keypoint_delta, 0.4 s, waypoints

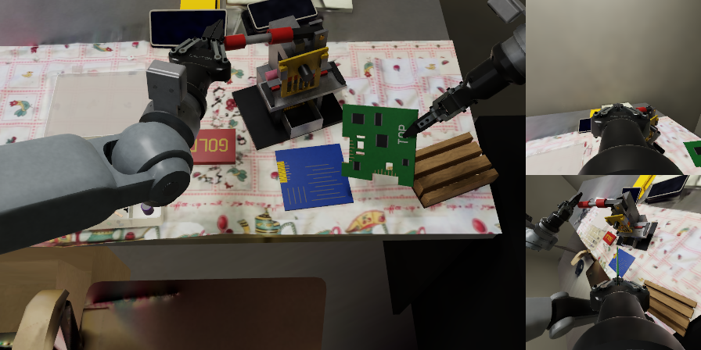R 237 710 457, -63 76 -16, 55 57 61, 4. L -67 602 592, 23 17 96, 97 0 -24, 2. Camera 876, 0 88 47, 100 0 0

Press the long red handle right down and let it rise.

R490463513576545485567531488 L500500500504500499496500501
